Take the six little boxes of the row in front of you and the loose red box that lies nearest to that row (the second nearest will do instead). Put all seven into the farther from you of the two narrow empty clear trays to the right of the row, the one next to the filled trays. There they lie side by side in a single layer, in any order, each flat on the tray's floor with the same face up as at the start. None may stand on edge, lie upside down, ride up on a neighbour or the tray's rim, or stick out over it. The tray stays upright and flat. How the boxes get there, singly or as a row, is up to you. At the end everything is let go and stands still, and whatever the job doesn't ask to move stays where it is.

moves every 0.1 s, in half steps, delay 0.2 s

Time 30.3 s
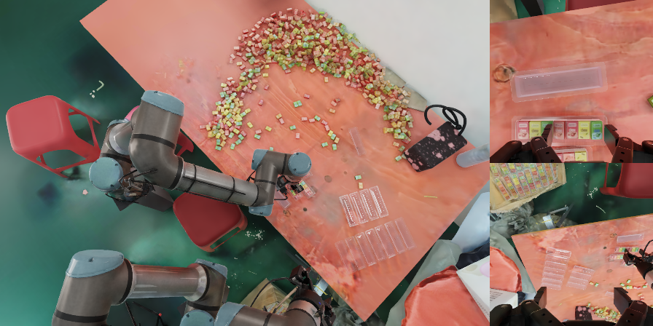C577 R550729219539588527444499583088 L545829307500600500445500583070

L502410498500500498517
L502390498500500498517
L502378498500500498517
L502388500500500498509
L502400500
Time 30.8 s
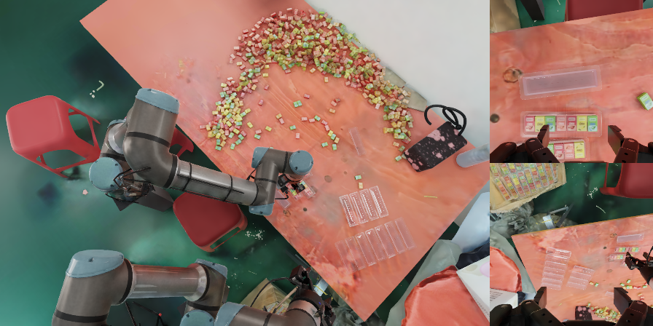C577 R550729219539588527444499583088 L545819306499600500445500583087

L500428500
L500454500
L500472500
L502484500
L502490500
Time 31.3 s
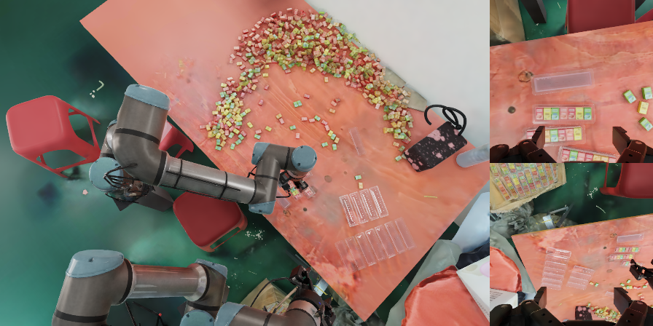C577 R550729219539588527444499583088 L545808306500600500445500583087

L502492500
L502494500
L502494500
L502494500
L500496500
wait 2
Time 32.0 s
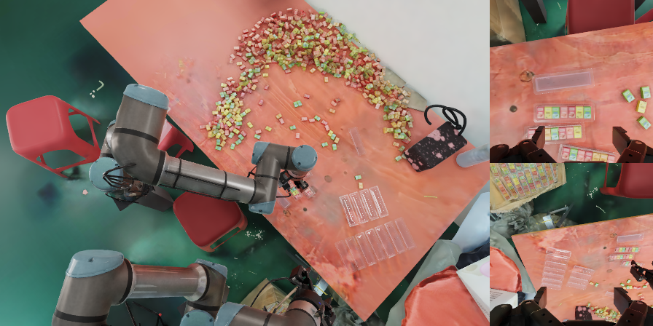C577 R550729219539588527444499583088 L545807306500600500445500583087

hold
hold
hold
hold
hold
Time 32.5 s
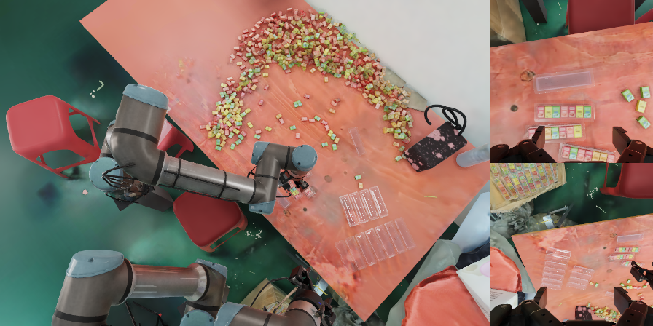C577 R550729219539588527444499583088 L545806306500600500445500583087

hold
hold
hold
hold
hold
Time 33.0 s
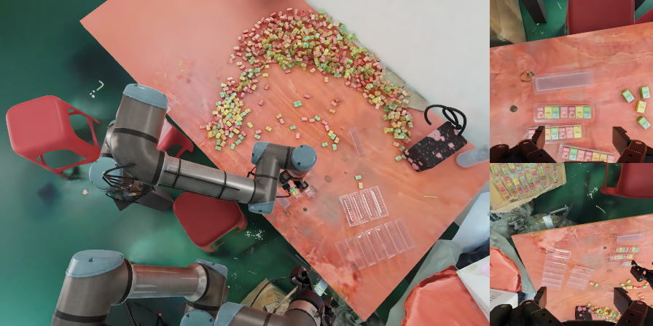C577 R550729219539588527444499583087 L545807306500600500445500583087

hold
hold
hold
hold
hold
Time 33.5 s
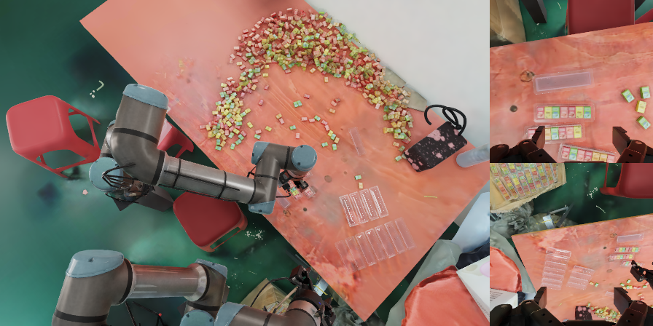C577 R550729219539588527444499583087 L545807306500600500445500583087

done
